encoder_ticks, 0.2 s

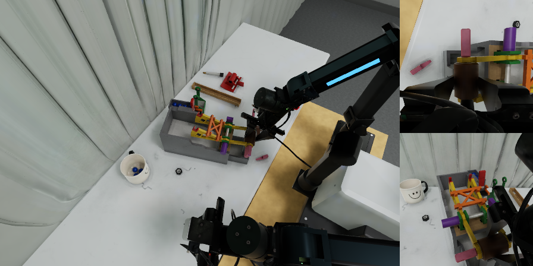R joints 32 93 51 -22 -7 101, 287 -32 129, 26 37 -89, 86 32 39, 38. L joints 25 42 34 -21 3 0, 266 376 284, 79 34 -51, -40 92 -1, 42. Camera 192 420 874, 30 -42 -86, -83 -56 -1
2408,3105,2628,1800,1964,3199,38,2332,2526,2435,1804,2082,2046,42

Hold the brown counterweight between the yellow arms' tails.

2411,3096,2597,1850,1970,3198,0,2336,2524,2435,1798,2073,2048,43
